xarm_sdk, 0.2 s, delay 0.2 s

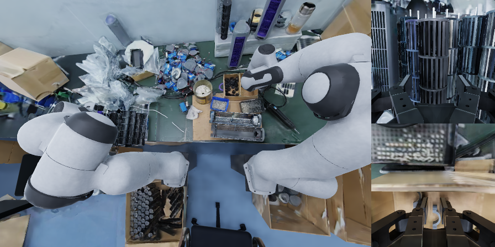R 527 -216 31, 1 0 -100, -100 0 -1, 18. L 222 672 153, 1 1 -100, 2 -100 -1, 62. Camera 47 31 939, 22 18 -96, 4 -98 -17
right.set_servo_cartesian([527.3, -215.6, 31.1, -179.7, 0.0, -90.1])
right.set_gripper_position(181)
left.set_servo_cartesian([222.2, 672.0, 152.8, -179.7, -0.5, 0.9])
left.set_gripper_position(623)

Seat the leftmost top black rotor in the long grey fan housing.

right.set_servo_cartesian([527.2, -215.5, 30.8, -179.8, 0.0, -90.1])
right.set_gripper_position(0)
left.set_servo_cartesian([221.8, 672.4, 152.9, -179.7, -0.5, 1.1])
left.set_gripper_position(85)
